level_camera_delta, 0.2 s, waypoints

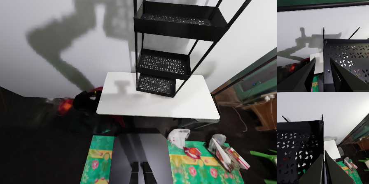R 280 -146 215, 17 61 77, 98 0 -22, 3. L -46 -194 290, 18 60 78, 98 0 -22, 40. Base. Camera 685, 0 87 50, 100 0 0

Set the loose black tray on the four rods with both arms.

R500500500500500500497 L501502499501499499499 B500500500
